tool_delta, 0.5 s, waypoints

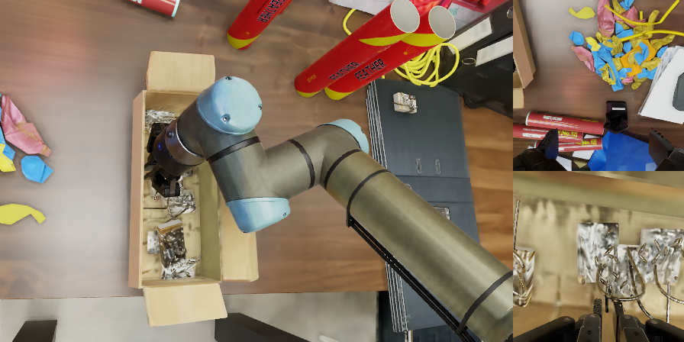R 119 804 134, -18 97 -13, 17 -10 -98, 13. L -142 412 103, -1 87 48, -100 0 -1, 88. Camera 849, 37 91 17, 93 -38 0

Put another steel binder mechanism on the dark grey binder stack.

R499501508500500500487
